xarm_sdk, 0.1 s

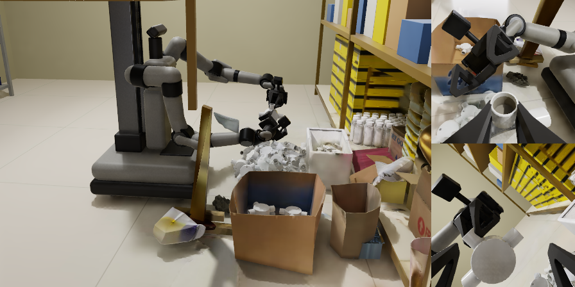R 542 -2 351, 38 87 31, 66 -2 -75, 88. L 517 83 389, -26 -91 -33, -97 24 8, 22. Camera 462 -1811 885, -11 93 -34, 99 11 0
right.set_servo_cartesian([542.1, -2.2, 350.5, -67.5, -36.0, -37.1])
right.set_gripper_position(834)
left.set_servo_cartesian([517.0, 82.9, 388.7, 165.7, -69.9, -90.7])
left.set_gripper_position(206)

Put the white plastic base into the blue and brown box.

right.set_servo_cartesian([538.5, 4.7, 357.1, -65.0, -35.6, -36.9])
right.set_gripper_position(847)
left.set_servo_cartesian([524.0, 84.3, 398.1, 169.5, -72.0, -93.6])
left.set_gripper_position(0)
